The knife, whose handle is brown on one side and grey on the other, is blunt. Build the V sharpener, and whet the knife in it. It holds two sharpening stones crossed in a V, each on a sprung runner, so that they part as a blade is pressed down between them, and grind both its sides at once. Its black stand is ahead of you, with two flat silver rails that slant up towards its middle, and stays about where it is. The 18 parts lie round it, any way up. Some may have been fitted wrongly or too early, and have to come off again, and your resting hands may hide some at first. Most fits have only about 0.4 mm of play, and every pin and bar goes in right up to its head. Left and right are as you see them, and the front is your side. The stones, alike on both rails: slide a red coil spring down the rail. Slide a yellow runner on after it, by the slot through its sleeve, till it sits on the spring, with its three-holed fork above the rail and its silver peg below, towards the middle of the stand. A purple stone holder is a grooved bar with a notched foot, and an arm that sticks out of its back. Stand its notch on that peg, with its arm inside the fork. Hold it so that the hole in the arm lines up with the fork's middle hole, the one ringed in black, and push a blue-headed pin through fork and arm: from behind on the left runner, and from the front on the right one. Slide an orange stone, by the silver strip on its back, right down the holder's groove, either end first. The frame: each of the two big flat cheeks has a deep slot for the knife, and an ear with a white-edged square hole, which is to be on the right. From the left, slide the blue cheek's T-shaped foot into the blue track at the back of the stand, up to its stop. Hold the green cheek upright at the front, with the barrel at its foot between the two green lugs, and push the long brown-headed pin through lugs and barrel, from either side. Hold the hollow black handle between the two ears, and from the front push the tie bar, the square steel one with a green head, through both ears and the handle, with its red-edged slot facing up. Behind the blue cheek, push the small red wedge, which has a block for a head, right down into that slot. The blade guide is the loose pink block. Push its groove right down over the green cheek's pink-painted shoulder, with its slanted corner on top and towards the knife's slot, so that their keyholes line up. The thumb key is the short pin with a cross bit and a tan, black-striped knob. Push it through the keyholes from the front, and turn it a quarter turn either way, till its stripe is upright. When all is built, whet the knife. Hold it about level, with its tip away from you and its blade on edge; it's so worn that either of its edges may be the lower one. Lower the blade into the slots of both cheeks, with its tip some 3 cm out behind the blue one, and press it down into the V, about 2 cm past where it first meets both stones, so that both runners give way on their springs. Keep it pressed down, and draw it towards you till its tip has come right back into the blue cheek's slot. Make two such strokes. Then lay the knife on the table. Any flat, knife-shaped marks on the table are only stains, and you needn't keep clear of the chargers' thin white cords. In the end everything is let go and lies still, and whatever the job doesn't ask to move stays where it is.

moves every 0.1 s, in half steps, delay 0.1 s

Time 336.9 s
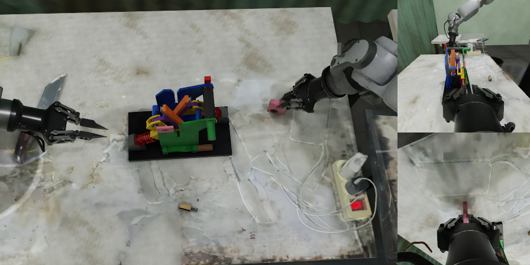C569 R551743361452586515472500404012e617629280 L450717335591542494494498400016e372629267

R498498500500500500489
R498500500500500500489
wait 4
R500486500
R500472500
R500446502
R498430502
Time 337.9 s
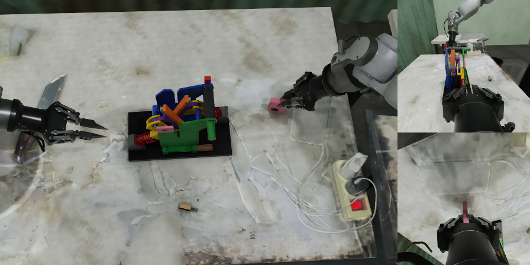C569 R551740361452587514471500404012e618627279 L450717335591542494494498400016e372629267

R482402497502496500490
R465384490502494500490
R436378481502490502490
R420384472502488502490e501476494
